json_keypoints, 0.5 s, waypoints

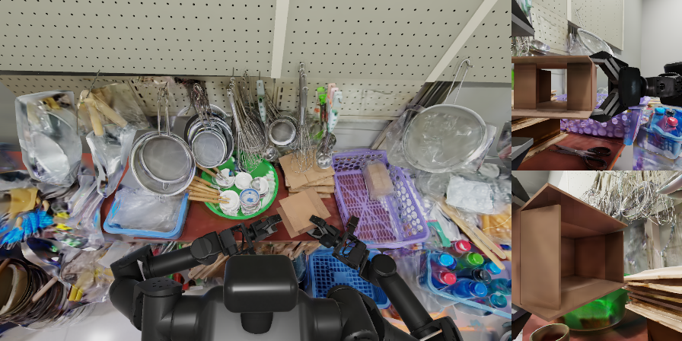R 328 -188 211, 56 83 3, -3 5 -100, 92. L 325 -90 217, 44 -90 -6, -3 6 -100, 106. Camera 7 10 1172, 49 0 -87, 2 -100 1
{"right": {"points": [260.9, -287.4, 207.5, 329.8, -190.9, 266.4, 326.0, -184.8, 154.9]}, "left": {"points": [272.7, 17.3, 224.4, 323.4, -86.7, 153.7, 326.8, -94.0, 279.8]}}

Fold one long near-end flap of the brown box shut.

{"right": {"points": [261.2, -287.7, 207.6, 329.9, -190.9, 262.4, 326.3, -185.3, 158.9]}, "left": {"points": [286.6, -7.1, 222.7, 337.1, -111.2, 151.8, 340.5, -118.6, 278.1]}}
